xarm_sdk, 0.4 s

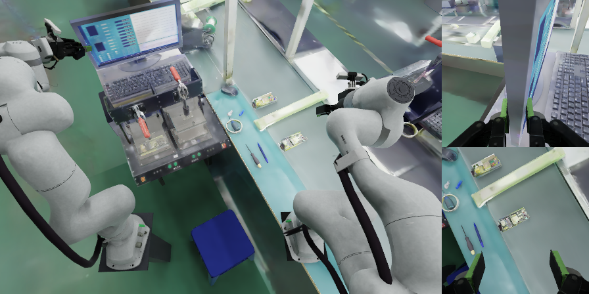R 346 -444 376, 45 1 -89, -2 -100 -2, 88. L 739 560 371, 66 -63 -40, -71 -70 -7, 24. Camera -179 0 1113, 47 -3 -88, -3 -100 1
right.set_servo_cartesian([346.5, -443.6, 376.0, -178.8, -27.0, -1.5])
right.set_gripper_position(850)
left.set_servo_cartesian([738.7, 559.8, 371.2, -170.2, -66.0, -54.5])
left.set_gripper_position(236)

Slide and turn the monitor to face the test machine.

left.set_servo_cartesian([741.4, 563.2, 369.8, -168.7, -65.8, -55.6])
left.set_gripper_position(0)
